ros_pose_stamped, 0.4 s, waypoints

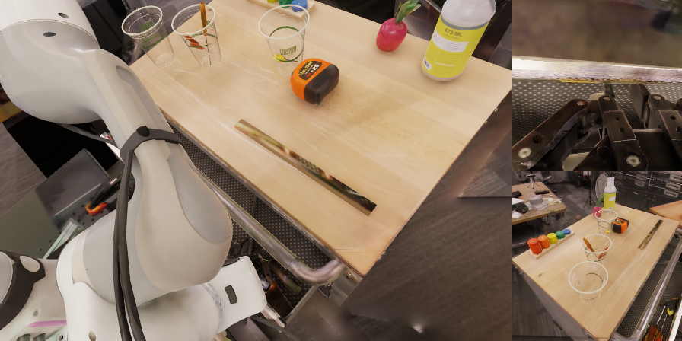R 324 -196 -86, 49 25 -83, -28 95 12, 23. Camera 320 -372 451, 20 46 -86, 71 -68 -20
pose: {position: {x: 0.3245, y: -0.1964, z: -0.0862}, orientation: {x: -0.119, y: 0.950, z: 0.096, w: 0.271}}
gripper: {position: 0.0231}

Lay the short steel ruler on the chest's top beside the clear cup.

pose: {position: {x: 0.3242, y: -0.1899, z: -0.0787}, orientation: {x: -0.069, y: 0.948, z: 0.107, w: 0.290}}
gripper: {position: 0.0236}
